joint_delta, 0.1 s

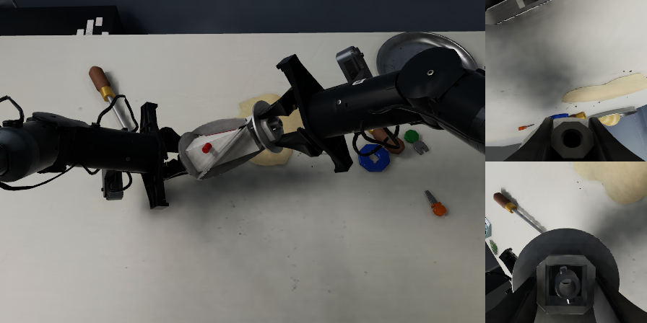R joints 29 107 -74 55 42 24, 391 -29 166, 28 66 -70, -53 -50 -68, 39. L joints 2 118 -64 -78 48 -40, 398 99 64, 24 -74 -63, 97 15 19, 26. Camera 66 22 640, 49 -1 -87, -1 -100 0

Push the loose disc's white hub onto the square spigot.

R507507501504498496461 L496502497498508498474
